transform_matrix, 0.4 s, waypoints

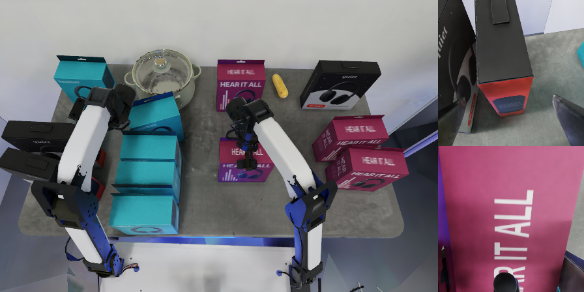R 343 -100 171, -1 -1 -100, -100 -4 1, 78. L 370 386 238, 7 73 -67, 99 -11 -2, 87. Camera -9 -2 945, 44 -2 -90, 3 -100 4
right matrix: 0.039 -0.999 -0.010 0.343 -0.999 -0.039 -0.009 -0.100 0.008 0.011 -1.000 0.171; gripper: 0.078
left matrix: 0.083 0.994 0.068 0.370 0.670 -0.107 0.735 0.386 0.738 -0.016 -0.675 0.238; gripper: 0.087

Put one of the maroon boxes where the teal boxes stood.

right matrix: 0.037 -0.999 -0.016 0.344 -0.999 -0.037 -0.013 -0.098 0.013 0.017 -1.000 0.167; gripper: 0.038
left gripper: 0.088
